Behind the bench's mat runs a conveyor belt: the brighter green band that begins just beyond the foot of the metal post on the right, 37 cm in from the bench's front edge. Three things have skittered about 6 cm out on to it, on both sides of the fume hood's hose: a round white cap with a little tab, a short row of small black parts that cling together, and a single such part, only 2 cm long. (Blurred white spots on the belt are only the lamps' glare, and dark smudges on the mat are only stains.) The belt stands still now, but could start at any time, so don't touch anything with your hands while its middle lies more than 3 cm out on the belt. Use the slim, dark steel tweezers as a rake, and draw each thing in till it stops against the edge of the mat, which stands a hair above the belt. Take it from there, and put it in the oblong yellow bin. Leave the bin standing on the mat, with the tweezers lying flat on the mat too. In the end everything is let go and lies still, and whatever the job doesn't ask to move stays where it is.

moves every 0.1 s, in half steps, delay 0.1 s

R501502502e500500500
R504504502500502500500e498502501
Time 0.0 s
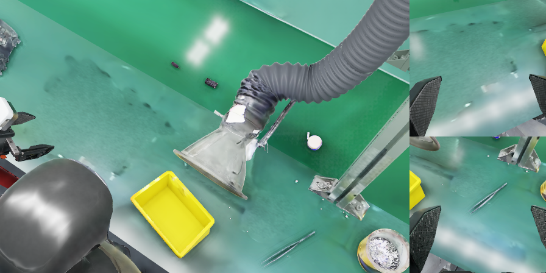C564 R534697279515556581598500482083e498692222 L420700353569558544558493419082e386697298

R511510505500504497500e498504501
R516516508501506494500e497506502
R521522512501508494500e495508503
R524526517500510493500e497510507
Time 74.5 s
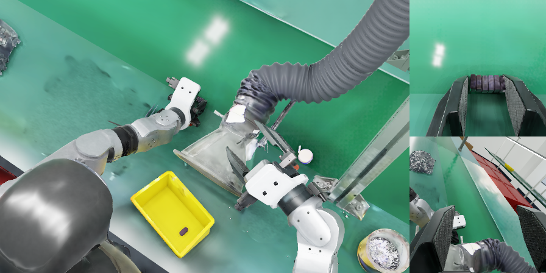C564 R514654328443501582569448549056e528664247 L498738394547551572584500446030e446692335

hold
hold
hold
L500492500
L498484501
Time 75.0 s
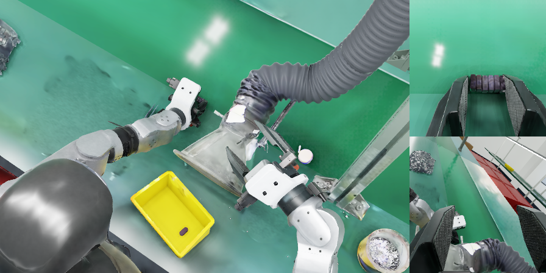C564 R514654328443501582569448549056e528664247 L498738395547551572584500446030e445691336

L472458474
L453436440
L441422407496504498500
L459426380493510493500
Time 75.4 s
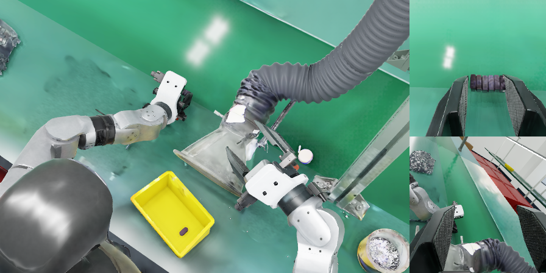C564 R514654328443501582569448549056e528664247 L489730393543550575586505448030e431687342

L456426389495516489500
L455426402500524486500
L463426409503534480500
L468426410505542477500
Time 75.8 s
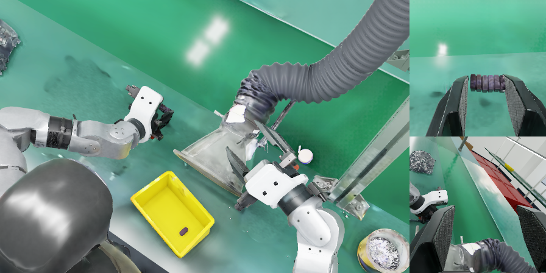C564 R514654328443501582569448549056e528664247 L478720376550551570580502441030e411680343

L475426410506548474500
L481424408507548475500
L495428413509548474500
L504436416507548475500
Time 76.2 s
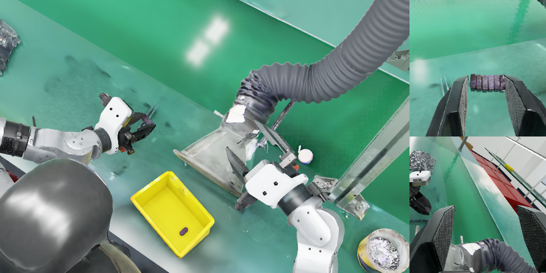C564 R514654328443501582569448549056e528664247 L471709363571542556563496422030e397670337

L512444420505548477500
L515448421507548478500
L518450418508548480500
L517452420506546481500
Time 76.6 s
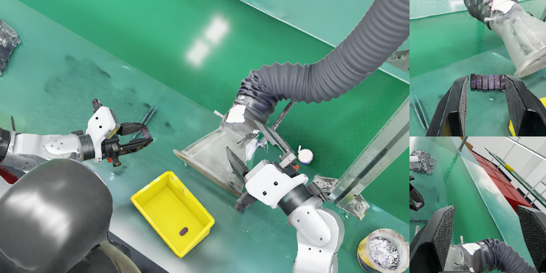C564 R514654328443501582569448549056e528664247 L473699350589529535538493408030e392664332

L511468446504530488500
L505486472501514494500
L500496490
L500500493
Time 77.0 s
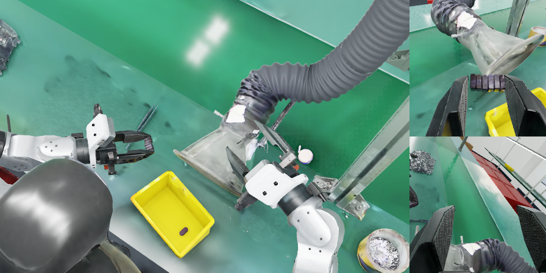C564 R514654328443501582569448549056e528664247 L475694343595523521523494403030e392662331

L500500493
L499500496
L500498497
hold
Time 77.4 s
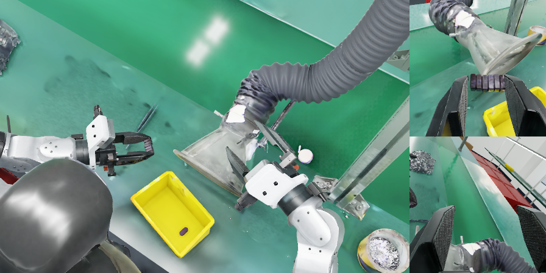C564 R514654328443501582569448549056e528664247 L475695342595523520522494403030e391662331

hold
hold
hold
L502504496500504500500e501504502
L511516485501514504500e507512510
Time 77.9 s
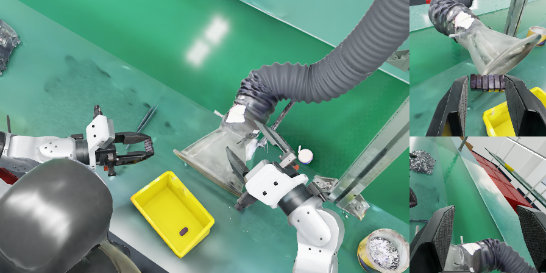C564 R514654328443501582569448549056e528664247 L475694342595523520522494403030e392662331

L524534468501528509500e515526521
L534556451504540517500e527538532
L538578436507552524500e540544540
L539594426511562534500e556544544
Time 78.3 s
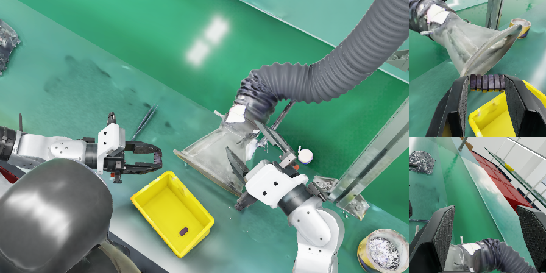C564 R514654328443501582569448549056e528664247 L480699335597526502504495400030e395667335

L531608422517568542500e571542545
L520616425522570548500e583534542
L508616435527568552500e593524538
L498612452531564554500e597514530
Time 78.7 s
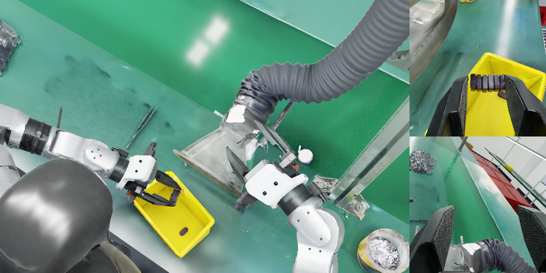C564 R514654328443501582569448549056e528664247 L487715320582546466462500408030e408674342

L489602474535556553500e595504521
L485588493537548550500e590498513
L484570509536538543500e577492505
L485550518531526534500e562490501
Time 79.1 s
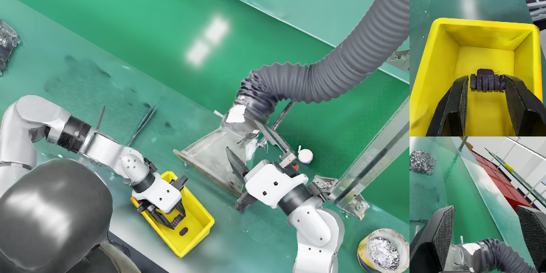C564 R514654328443501582569448549056e528664247 L487730312550573453432500427030e424675346

L489530520523514523500e539490500
L494516516514506512500e519494499
L501506512506502505500
L504500509
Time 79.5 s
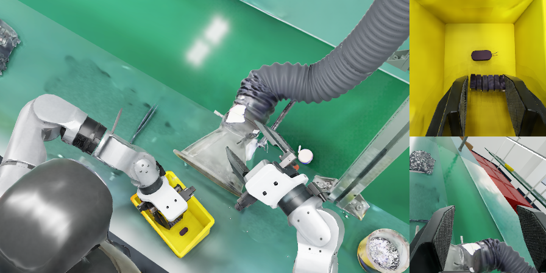C564 R514654328443501582569448549056e528664247 L485735314535583457425498434030e431675346

L505498507
L505498507
L505498507
L505498507
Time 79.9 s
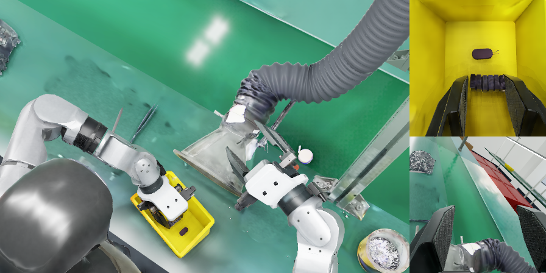C564 R514654328443501582569448549056e528664247 L485735314535583457425498434030e431675346

L503500505
hold
hold
hold
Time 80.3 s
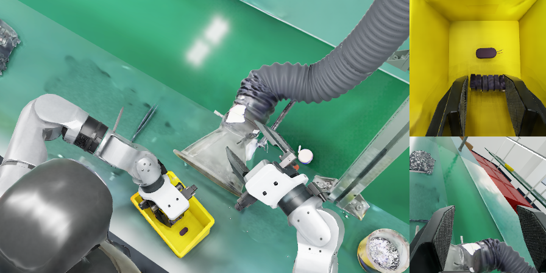C564 R514654328443501582569448549056e528664247 L485735315535584458425498434030e431674346

hold
L500500500500500500514
L500500500500500500512
L500500500500500500508
hold
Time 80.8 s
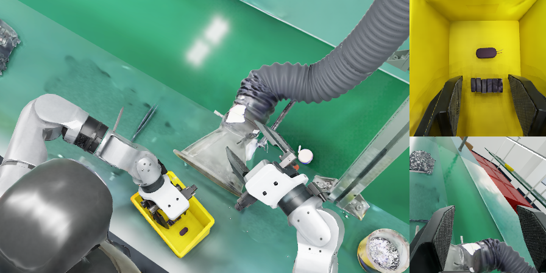C564 R514654328443501582569448549056e528664247 L485735315535584458425498434041e431674346

hold
hold
L488456514497488495500
L478412528495476489500
L474408528490466485500
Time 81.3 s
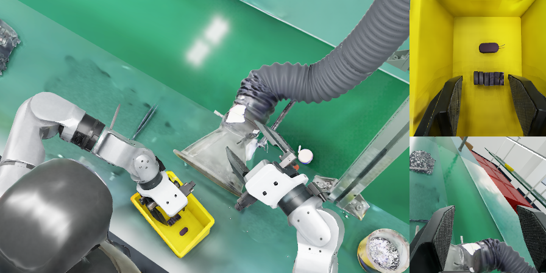C564 R514654328443501582569448549056e528664247 L484732318538584461428500431041e428672346

L477434516486466483500
L477456519485464482500
L477460526485462479500
L478460528485462479500
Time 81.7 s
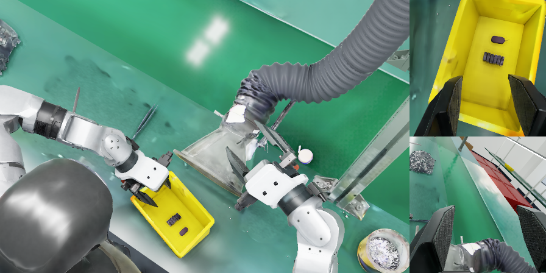C564 R514654328443501582569448549056e528664247 L478721325554578468446502416041e413666345

L478460531485462479500
L478460531485462479500
L476460532485460479500
L479460532485460479500
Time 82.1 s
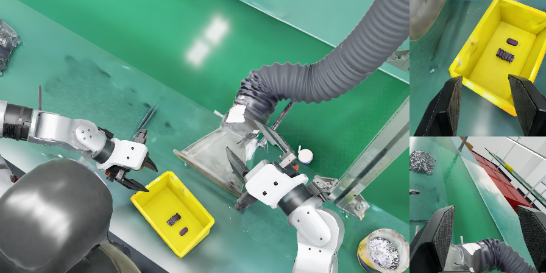C564 R514654328443501582569448549056e528664247 L473715332569569478468501405041e401662339

L477462533487460478500
L475462534487460478500
L474464536486460480500
L474466536485460482500
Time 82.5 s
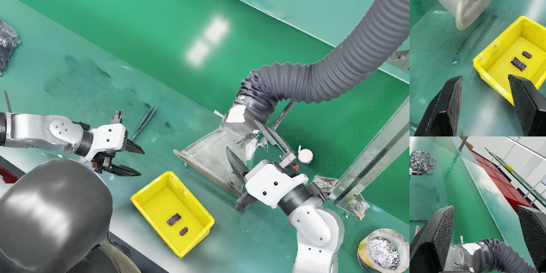C564 R514654328443501582569448549056e528664247 L468708339580559493492499400041e393658331

L472468537483458480500
L482480523488472486500
L491492509493486493500
L499502498494496499500
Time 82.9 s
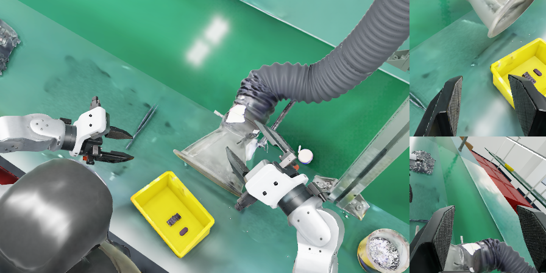C564 R514654328443501582569448549056e528664247 L465703345586551506511493401041e389655325

L496504498494496499500
L496504498
L496504498
L497504500
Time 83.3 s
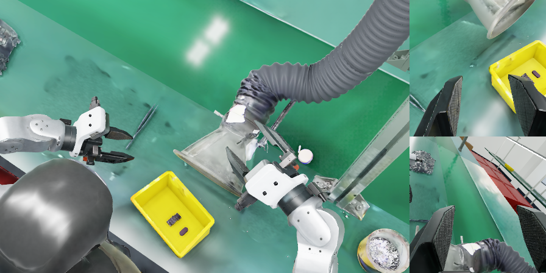C564 R514654328443501582569448549056e528664247 L465703344586550506512492401041e389655325

hold
hold
hold
hold
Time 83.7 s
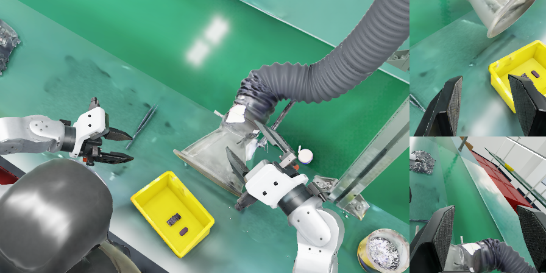C564 R514654328443501582569448549056e528664247 L464703344586550506513491401041e389655325

R505500504500502503500e501502502
R523504515500510514500e503510508
R550510533501522529500e505520514
R580522551500536544500e508528521
R604542564496546554500e507534531
R618572571489554561500e508540539
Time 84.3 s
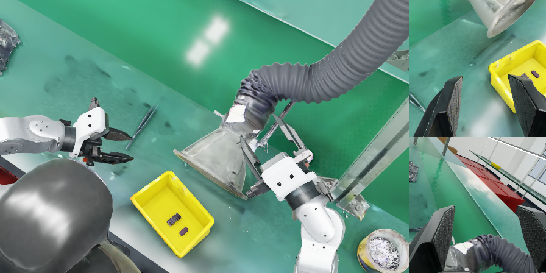C564 R522656334455492589584461538056e528668250 L464703344586550506513490401041e389655325

R626606575480560565500e505544545
R622642573471564562500e501546553
R608672566462564557500e497544558
R589692553453564548500e492542562
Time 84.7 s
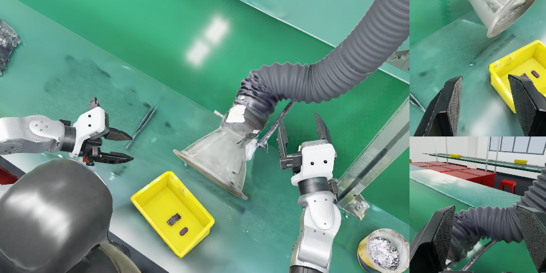C564 R543675347494492600600500506056e529675258 L464703344586550506513490401041e389655325

R565700537446560538500e488536562
R545696519444556528500e483532563
R530680504443550516500e479526561
R519656492446542506500e479522557
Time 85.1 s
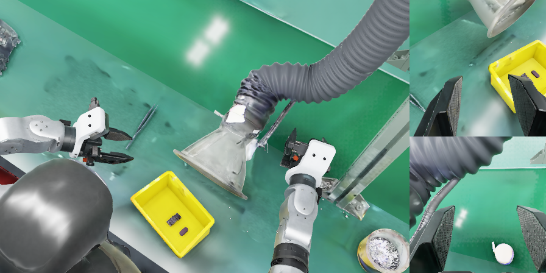C564 R554709353528525593593518467056e527682269 L464703344586550506513490401041e389655325

R512624486452534497500e480516551
R510592483458528493500e481510543
R507564485469520490500e484506533
R505536489480512492500e491502521
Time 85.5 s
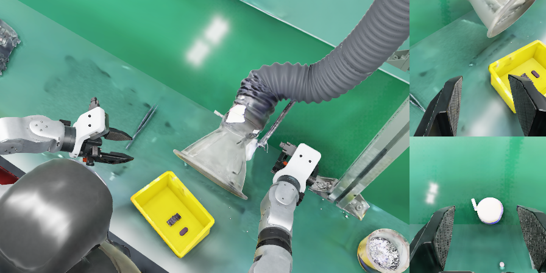C564 R555730351545548576584507446056e523686277 L464703344586550506513490401041e389655325

R504514495491504494500e495500511
hold
R497494507
R497494507
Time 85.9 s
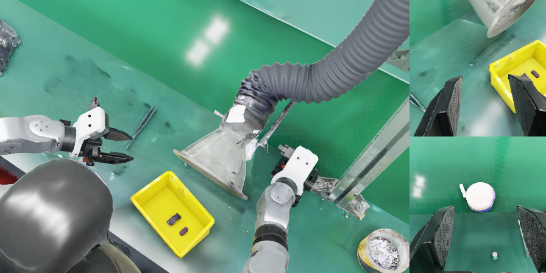C564 R556734349549552570581502442056e522686279 L464703344586550506513490401041e389655325

R499494508
R497494507
R499494506
R500496503
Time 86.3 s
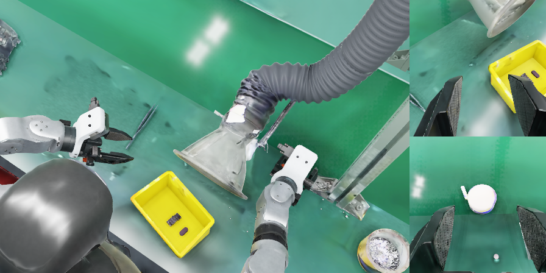C564 R556733350549551570582501442056e522686280 L464703344586550506513490401041e389655325

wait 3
R501500502e500500503
R503504505e494502509
R507510510e488506518
R508516514e481512525
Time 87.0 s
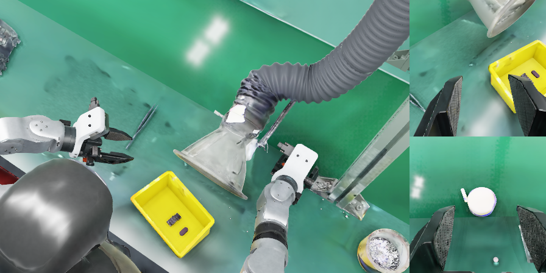C564 R556733351549551571582501443056e521686281 L464703344586550506513490401041e389655325

R512516514e475514530
R514516512e471514532
R513514508e468512535
R511514505e467510533
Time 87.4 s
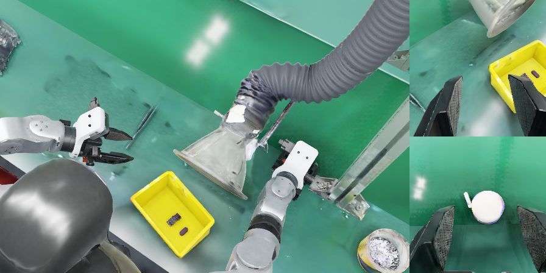C564 R557736354548551571582503442056e516689287 L464703344586550506513490401041e389655325

R510512500e468508530
R504512499e468508527
R505508497e475506520
R504504495e483502514
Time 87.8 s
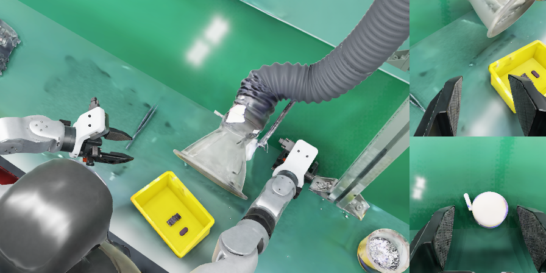C564 R557738355549551571582502442056e512690291 L464703344586550506513490401041e389655325

R503502498e491500509
Re491500509
hold
hold
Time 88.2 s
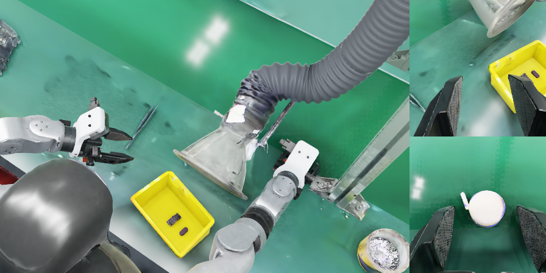C564 R558738355549551571581502442056e511690292 L464703344586550506513490401042e389655325

hold
hold
hold
hold
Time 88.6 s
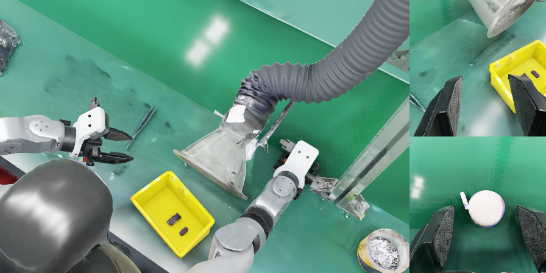C564 R558738355549551571582501442056e510690292 L464703344586550506513490401042e389655325

hold
R500500500498498501494
R500500500498498501494
R500500500500500500487
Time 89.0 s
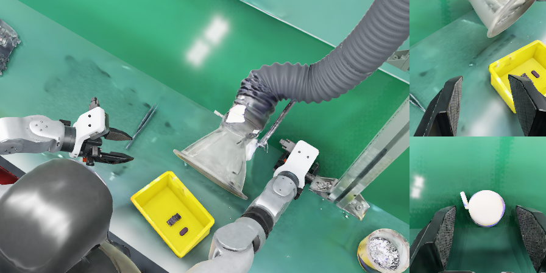C564 R558738355549551571582501443053e510690292 L464703344586550506513490401042e389655325

R503500498499502498487
R502500499499500498487
R500500500500500500487
R500500500500500500487
